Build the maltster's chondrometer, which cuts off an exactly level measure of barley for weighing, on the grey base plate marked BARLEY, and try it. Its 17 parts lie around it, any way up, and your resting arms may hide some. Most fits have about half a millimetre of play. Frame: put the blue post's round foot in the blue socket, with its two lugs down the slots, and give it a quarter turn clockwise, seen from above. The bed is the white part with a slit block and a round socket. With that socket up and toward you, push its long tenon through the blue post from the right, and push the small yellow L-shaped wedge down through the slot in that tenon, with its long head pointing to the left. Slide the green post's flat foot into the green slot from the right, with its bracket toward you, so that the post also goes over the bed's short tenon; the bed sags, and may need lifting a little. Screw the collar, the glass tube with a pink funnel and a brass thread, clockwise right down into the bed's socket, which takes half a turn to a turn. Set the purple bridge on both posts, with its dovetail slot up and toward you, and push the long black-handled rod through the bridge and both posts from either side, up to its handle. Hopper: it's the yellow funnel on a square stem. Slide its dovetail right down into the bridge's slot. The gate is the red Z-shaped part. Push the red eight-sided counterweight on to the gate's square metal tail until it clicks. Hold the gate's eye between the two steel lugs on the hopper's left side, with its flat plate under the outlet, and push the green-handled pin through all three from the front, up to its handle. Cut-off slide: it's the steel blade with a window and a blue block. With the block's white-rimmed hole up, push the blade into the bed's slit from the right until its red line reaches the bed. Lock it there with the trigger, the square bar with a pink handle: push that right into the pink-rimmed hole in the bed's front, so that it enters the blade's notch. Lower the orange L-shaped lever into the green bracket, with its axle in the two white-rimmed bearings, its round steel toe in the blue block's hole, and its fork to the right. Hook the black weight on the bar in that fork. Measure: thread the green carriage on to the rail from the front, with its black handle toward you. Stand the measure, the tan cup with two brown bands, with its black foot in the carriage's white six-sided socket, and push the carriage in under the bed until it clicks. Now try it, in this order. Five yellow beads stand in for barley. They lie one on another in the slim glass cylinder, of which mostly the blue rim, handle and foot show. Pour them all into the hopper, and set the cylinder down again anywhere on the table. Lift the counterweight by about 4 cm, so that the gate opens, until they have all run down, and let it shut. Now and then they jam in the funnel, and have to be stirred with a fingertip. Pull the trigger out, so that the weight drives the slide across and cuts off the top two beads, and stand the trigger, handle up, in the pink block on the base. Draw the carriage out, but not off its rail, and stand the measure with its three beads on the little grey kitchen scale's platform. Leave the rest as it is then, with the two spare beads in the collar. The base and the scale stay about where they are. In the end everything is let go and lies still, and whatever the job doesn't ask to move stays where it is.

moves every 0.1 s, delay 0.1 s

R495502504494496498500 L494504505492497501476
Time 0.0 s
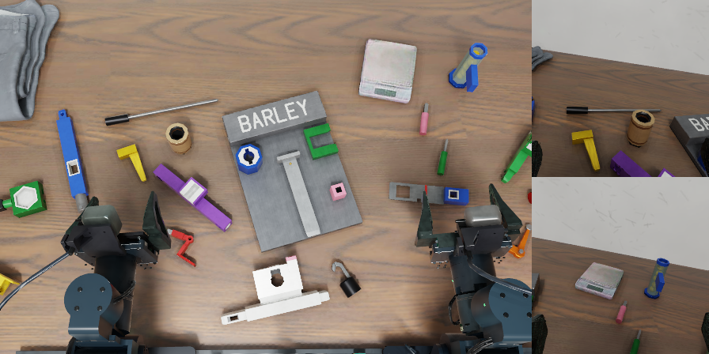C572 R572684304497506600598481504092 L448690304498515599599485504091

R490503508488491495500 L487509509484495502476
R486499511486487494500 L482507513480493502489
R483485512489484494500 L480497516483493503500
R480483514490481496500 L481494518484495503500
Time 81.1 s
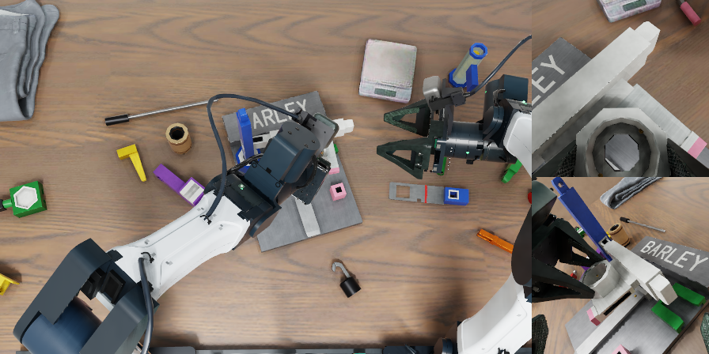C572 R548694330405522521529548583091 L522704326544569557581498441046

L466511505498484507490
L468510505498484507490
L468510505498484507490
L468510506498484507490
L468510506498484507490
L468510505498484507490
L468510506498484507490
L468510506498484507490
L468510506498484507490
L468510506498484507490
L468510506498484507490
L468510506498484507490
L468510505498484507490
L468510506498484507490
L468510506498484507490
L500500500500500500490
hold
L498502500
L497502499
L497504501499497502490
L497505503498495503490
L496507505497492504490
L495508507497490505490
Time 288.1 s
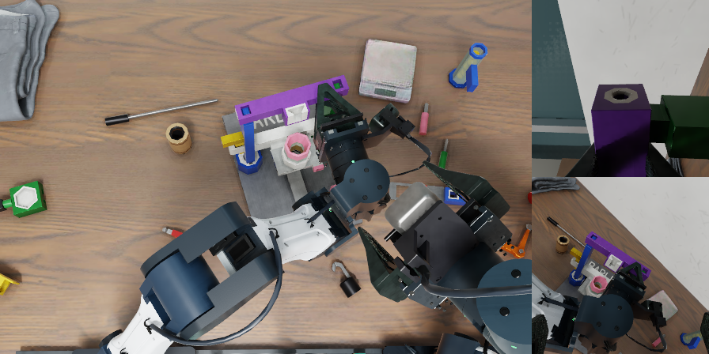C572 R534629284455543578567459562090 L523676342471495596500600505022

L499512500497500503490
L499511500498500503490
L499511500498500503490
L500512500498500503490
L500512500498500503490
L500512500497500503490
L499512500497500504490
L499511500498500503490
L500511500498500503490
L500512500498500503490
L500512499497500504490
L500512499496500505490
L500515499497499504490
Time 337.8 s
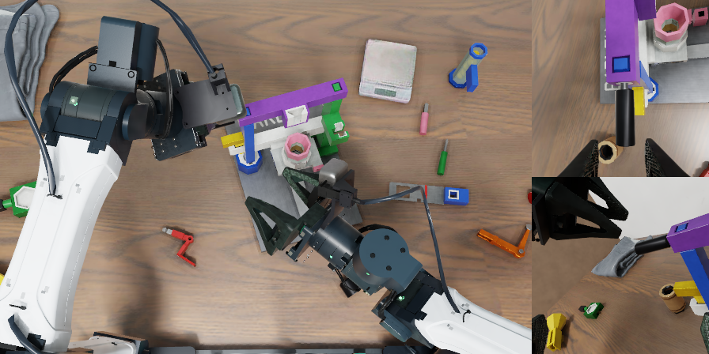C572 R502674302425503566557553563091 L481669326543582537526528408027

L493509498499500500472
L491512498499501500492
L491512497
L492511496
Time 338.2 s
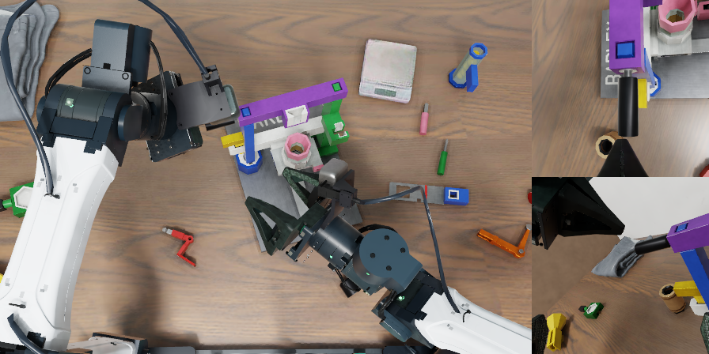C572 R502674302425503566557553563091 L477672326541583538528528408000

L492511495
L493511495
L493511495501503499500
L500511497501503499500
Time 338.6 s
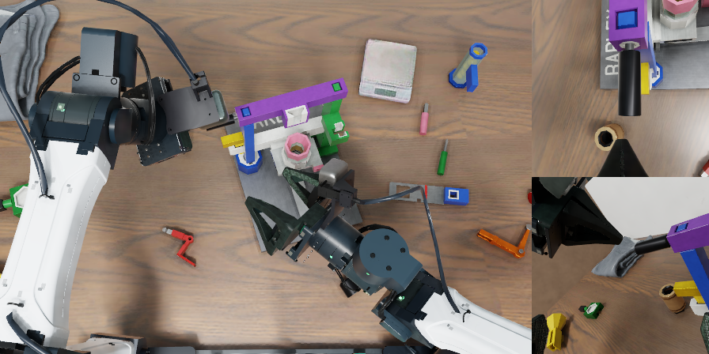C572 R502674302425503566557553563091 L474675326541583538529528408000

L507511498500503499500
L510511499499503499500
L510512500498502499500
L510511498497503499500
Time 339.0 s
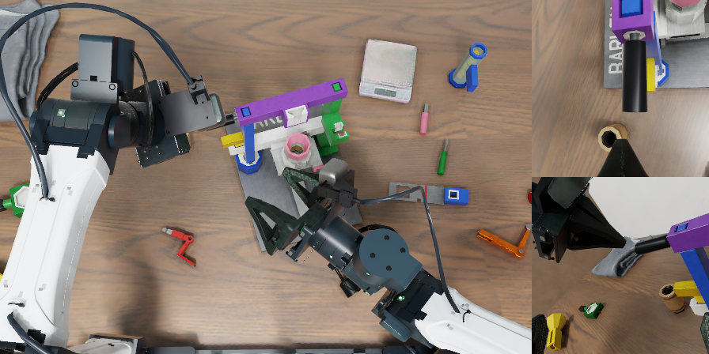C572 R502674302425503566557553563091 L474676327541582541528531409000

L510511498497502499500
L510511498496502499500
L511511498496501499500
L510511498496501499500
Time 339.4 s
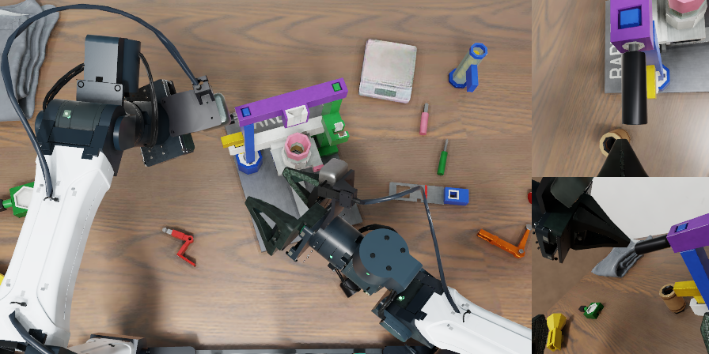C572 R502674302425503566557553563091 L476676328542581541527531409000

L510511499496501500500
L510512499496501500500
L510512500496501500500
L509512500495501501500
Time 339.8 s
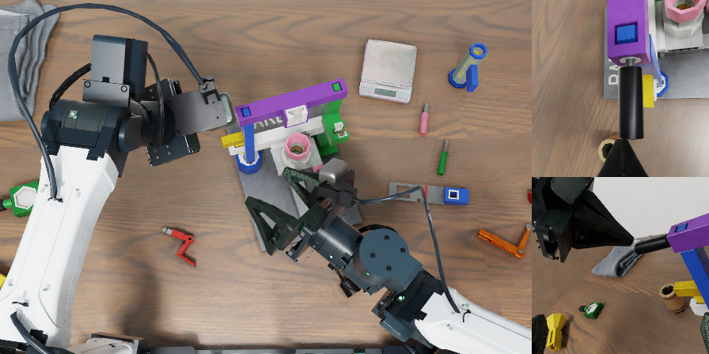C572 R502674302425503566557553563091 L478676328543580541527532409000

L506512500495500501500
L505511500496500501500
L504510500496500501500
L504510500497501501500
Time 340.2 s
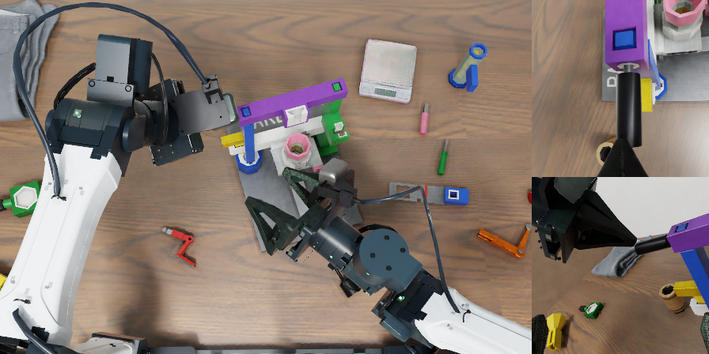C572 R502674302425503566557553563091 L479676328543581540528531409000

L504510500497501501500
L504510500497501501500
L504510499496501501500
L503510499496501501500
L503509498496501501500
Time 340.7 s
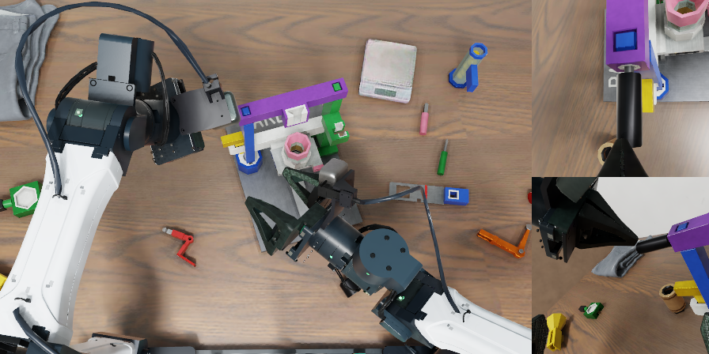C572 R502674302425503566557553563091 L479677328543581541527531409000

L502509497497501501500
L502509497497501501500
L502509497496501501500
L501509497496500501500
L501509497497500501500
L501509497496500501500
L501509497496501501500
L501509497497501501500
L499505497497500501500
L498501498497500501500
L496500497497500501500
L495499498
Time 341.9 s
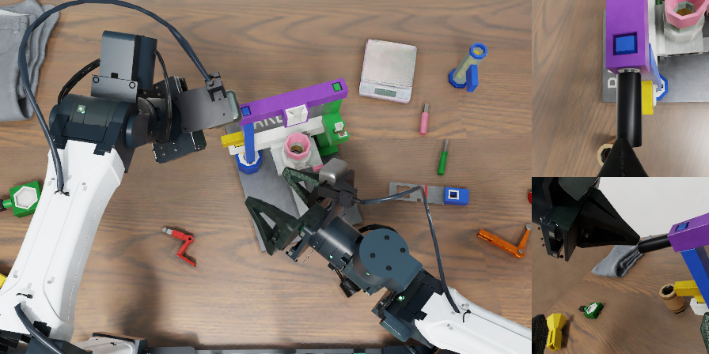C572 R502674302425503566557553563091 L480677328543582539527529408000

L493501497
L492503497
L492505497
L493507496
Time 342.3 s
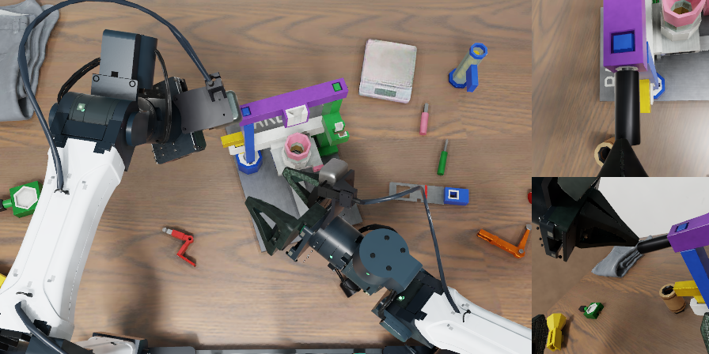C572 R502674302425503566557553563091 L479677328543582539527529408000

L493507496
L494506496
L494506495
L494506495
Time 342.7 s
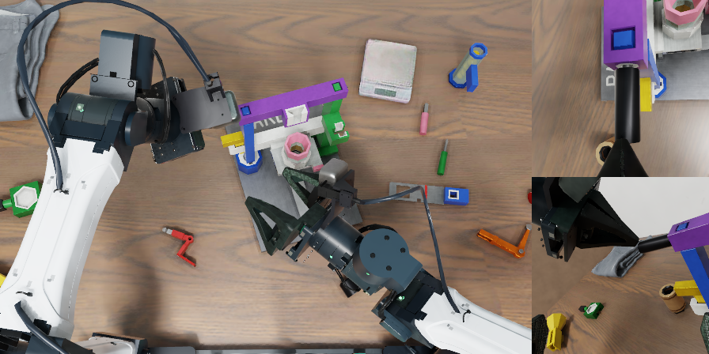C572 R502674302425503566557553563091 L479677328543582539527530408000

L494506495
L495506495
L497505496
L498499499
L499494502
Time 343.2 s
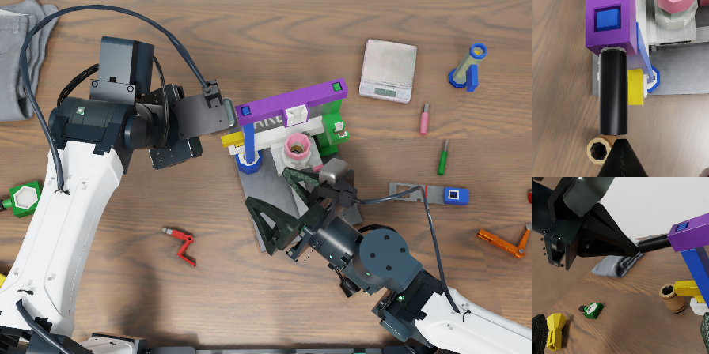C572 R502674302425503566557553563091 L478680327542583536526527407000

L499494502
L500494501
L500494501
L501494501
L501494501
L501494501
L501494501
L501494501
L503495502
L506495502
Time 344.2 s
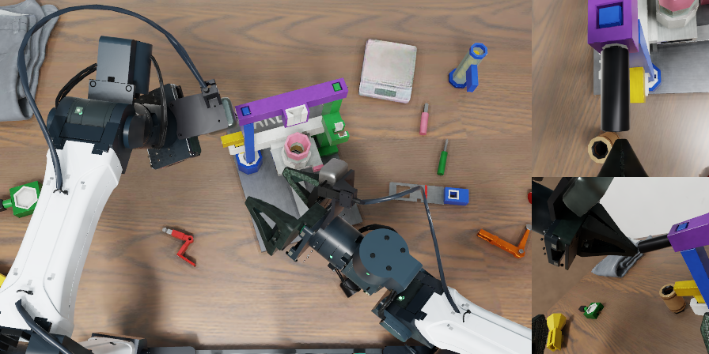C572 R502674302425503566557553563091 L478680327542583537527528408000

L507497501
L507498502
L509498502
L510498503
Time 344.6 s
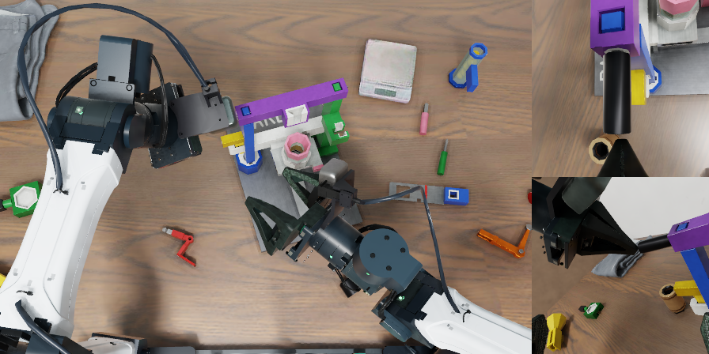C572 R502674302425503566557553563091 L479679327543583537527527408000

L507499504
L505500504
L505499504
L505499504
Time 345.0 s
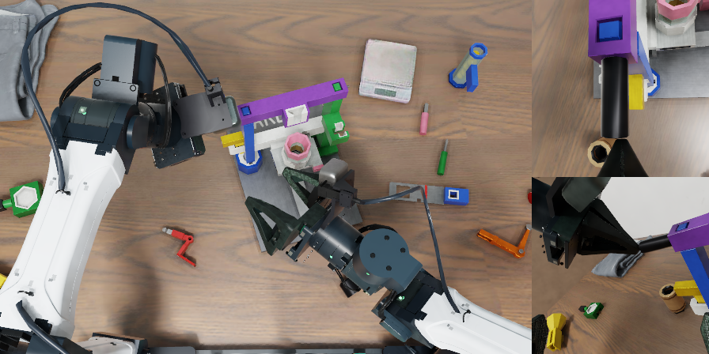C572 R502674302425503566557553563091 L479679327543583537527527408000

L505500504
L505499504
L505500503
L505500502
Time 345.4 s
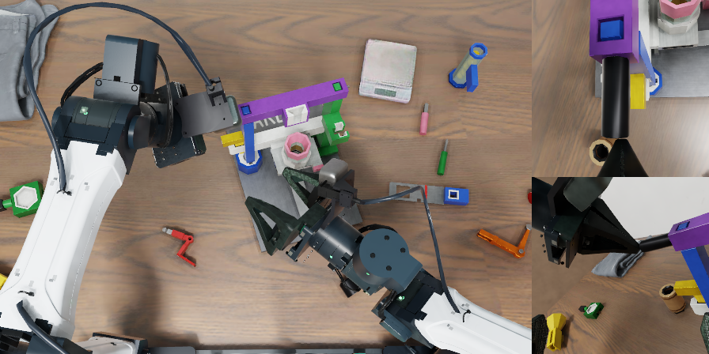C572 R502674302425503566557553563091 L479679327541583538528528408000

L505500501
L505500501
L504500501500502498500
L504500501500502498500
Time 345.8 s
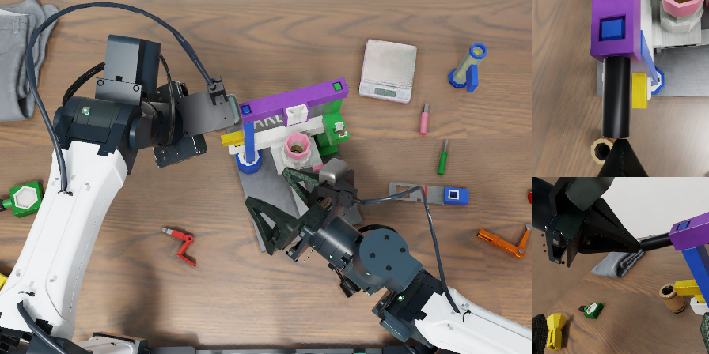C572 R502674302425503566557553563091 L479679328540583538528529408000

L504500500500502498500
L504500500499502498500
L504500500
L504500500
L504500499
L504500499
L504500499
R514497505500498499500 L493499495499499498540
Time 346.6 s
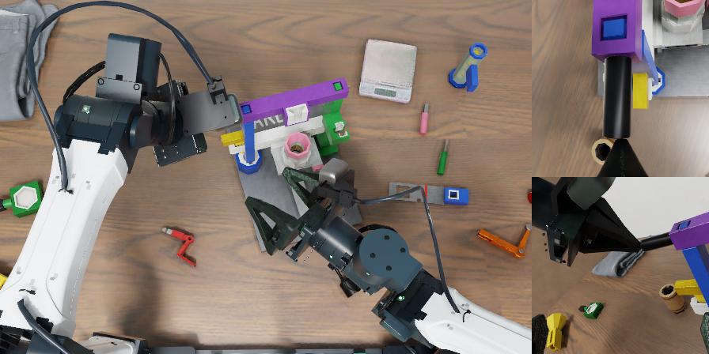C572 R502674302425503566557553563091 L479679328540583538528529408000

R528495509500496497500 L482499492498497498540
R532491508501494498500 L476500488496495498540
R530488502502490498500 L467504484495490500519
R530492499502487497500 L461507480494486502509
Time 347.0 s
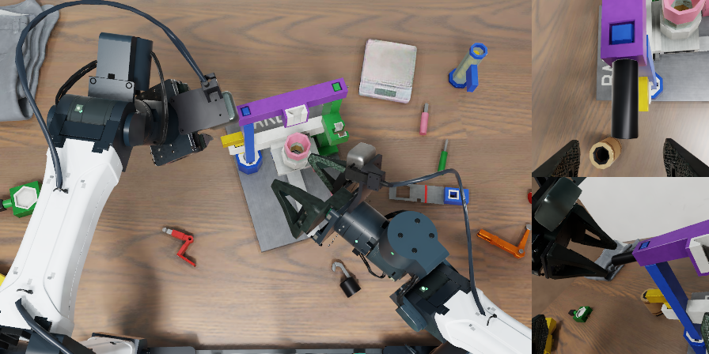C572 R514672308426506567559554560091 L477678328544581538531526409057

R527491497502487498500 L462511477492485503500
R525488495503486499500 L462517475489482503500
R526487496503486499500 L461521475488479503500
R523484497504487499500 L462521475489479503500
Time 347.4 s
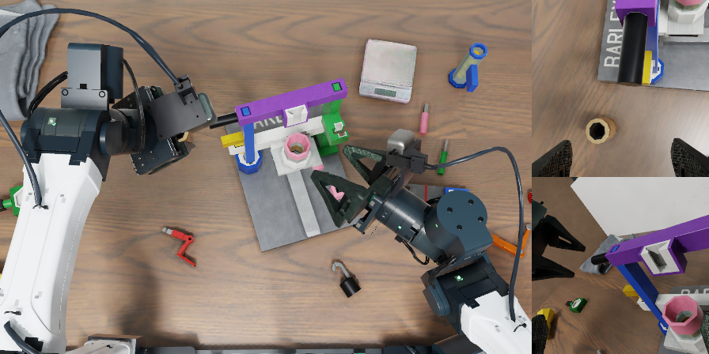C572 R527673311424509564557555561091 L470678324541582540543521412057

R523480496505485500500 L459522474488477504500
R526479497506485500500 L456524472487474504500
R518484497505487500500 L461522475488478505500
R515488495504486500500 L460522473488476505500
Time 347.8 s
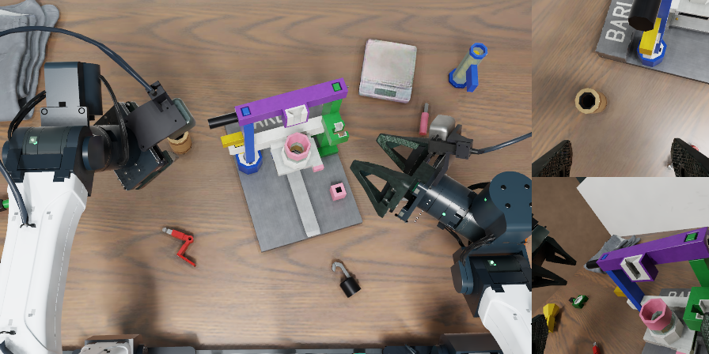C572 R539669313420507559552555565091 L462681320536584541558514420057

R517489496503486500500 L457523471487474505500
R520488499504488500500 L452526468486471504500
R516488498505487501500 L452526468486469504500
R512489497505488501500 L454526467486469504500
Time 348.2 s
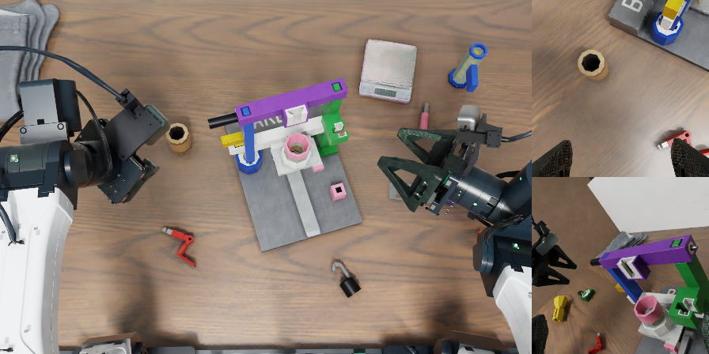C572 R546667314415505552546555570091 L453684315528587541575507434057

R510490498503489501500 L455526466485469504500
R505491497503492500500 L455526465485469503500
R501492498503494499500 L455526464485469503500
R499493498503496499500 L457525464486469503500
